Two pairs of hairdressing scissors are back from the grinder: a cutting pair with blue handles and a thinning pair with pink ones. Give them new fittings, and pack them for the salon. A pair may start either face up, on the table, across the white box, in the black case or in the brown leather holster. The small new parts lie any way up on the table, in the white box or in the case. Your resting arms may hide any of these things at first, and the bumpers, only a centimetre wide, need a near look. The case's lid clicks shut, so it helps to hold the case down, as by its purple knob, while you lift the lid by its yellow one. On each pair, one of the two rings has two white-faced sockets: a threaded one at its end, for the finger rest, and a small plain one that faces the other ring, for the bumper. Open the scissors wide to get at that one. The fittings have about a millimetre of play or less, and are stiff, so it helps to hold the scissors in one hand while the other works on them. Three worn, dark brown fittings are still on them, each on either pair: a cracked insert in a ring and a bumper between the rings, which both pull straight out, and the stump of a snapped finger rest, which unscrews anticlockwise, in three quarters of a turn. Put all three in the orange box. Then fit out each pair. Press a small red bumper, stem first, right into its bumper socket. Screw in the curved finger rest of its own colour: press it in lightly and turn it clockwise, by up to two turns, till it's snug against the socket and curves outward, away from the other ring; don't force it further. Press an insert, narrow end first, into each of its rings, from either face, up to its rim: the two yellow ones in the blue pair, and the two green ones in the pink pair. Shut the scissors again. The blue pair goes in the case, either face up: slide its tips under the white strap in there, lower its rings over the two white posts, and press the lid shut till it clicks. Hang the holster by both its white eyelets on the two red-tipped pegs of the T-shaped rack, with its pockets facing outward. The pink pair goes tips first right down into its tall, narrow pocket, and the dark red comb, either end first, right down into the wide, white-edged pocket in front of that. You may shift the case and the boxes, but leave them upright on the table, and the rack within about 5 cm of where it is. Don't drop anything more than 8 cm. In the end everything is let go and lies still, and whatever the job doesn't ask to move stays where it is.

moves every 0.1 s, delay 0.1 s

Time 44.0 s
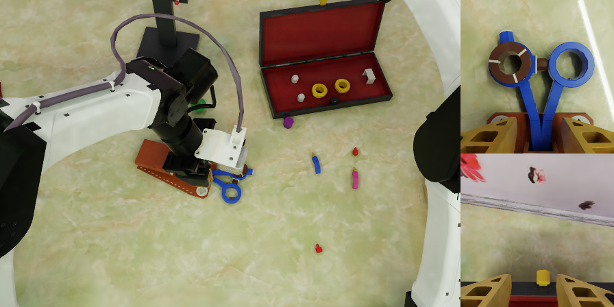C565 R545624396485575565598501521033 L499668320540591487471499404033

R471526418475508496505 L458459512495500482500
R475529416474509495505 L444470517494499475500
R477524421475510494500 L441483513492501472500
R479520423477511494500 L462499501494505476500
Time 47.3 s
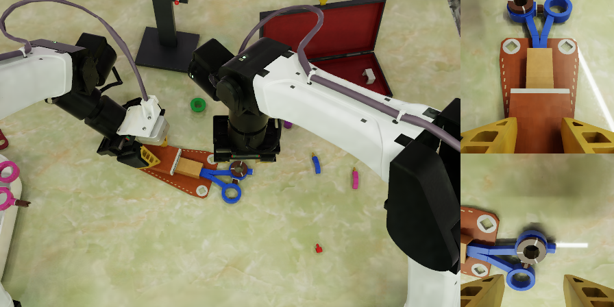C565 R512661323501600501600499503044 L476666327566572479471498404033

hold
hold
R498508500 L506505498
R497514500 L511510496
R495519501 L515514495
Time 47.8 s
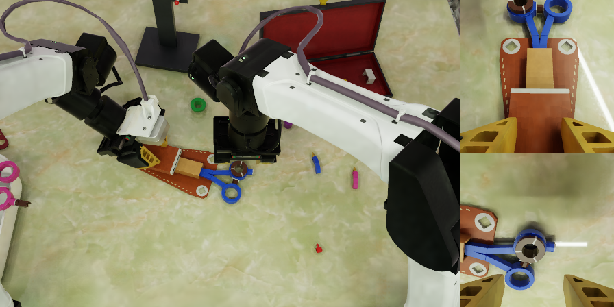C565 R513661322502600499600498503044 L476666327566572479471499404033

R493515504 L512514495
R491511508503500503500 L510515495
R490509510504500504500 L508516495
R490509510504500504500 L508518494
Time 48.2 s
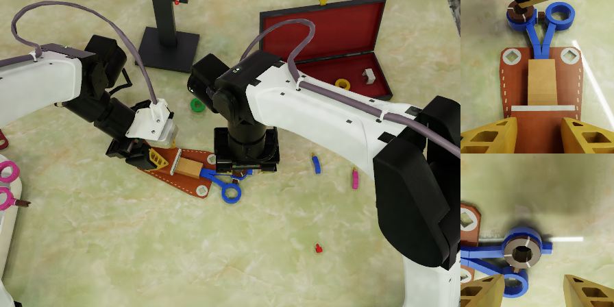C565 R513667320505600496600495503044 L480667326567571479471500404033

R491511509504500504500 L509520493
R491508509504500504500 L507521493
R491508509504500504500 L506523493500499503500
R491508510505500504500 L505525492499500504500
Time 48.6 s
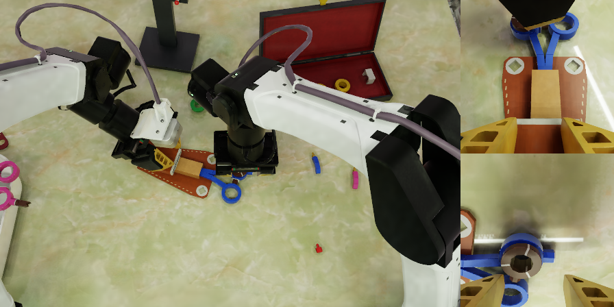C565 R513669320505600496600495503044 L482667326570569480472500404033

R491507509504500504500 L503525492500500505500
R492505509504500504500 L502525492500501506500
R492503509504500504500 L500525492500501507500
R493502509504500503500 L498525492500501507500
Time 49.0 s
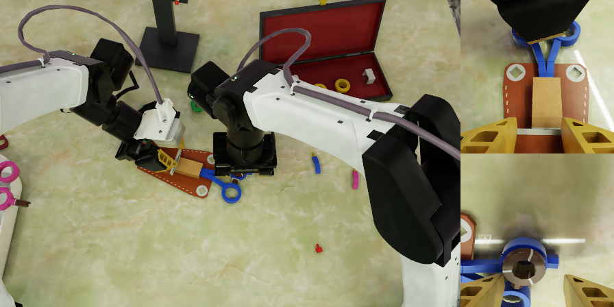C565 R513671320504600497600496503044 L484667326571567480473500404033

R493501509504500503500 L498525492500501507500
R493501509504500503500 L497525493500501507500
R494500508503500503500 L497525493500501507500
R496500506503500502500 L497525493500501507500
